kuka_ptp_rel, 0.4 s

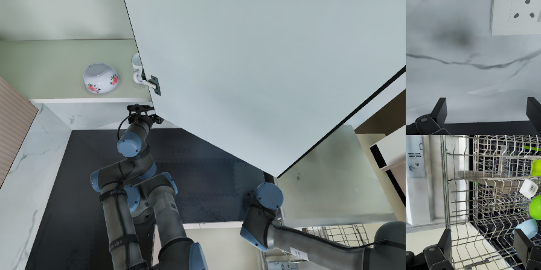R joints -208 -142 -76 -243 249 -33, -265 -731 -47, 40 -1 -91, 91 4 40, 71. L joints -66 -36 -150 -28 68 14, 374 221 317, 86 -2 -52, -3 -100 0, 88. Camera -196 -12 1069, 50 -1 -86, -3 -100 0

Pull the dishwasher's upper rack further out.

R: PTP_REL {A1 -0.64, A2 -2.13, A3 -11.54, A4 17.93, A5 5.34, A6 0.67}
R: GRIP(33.8)
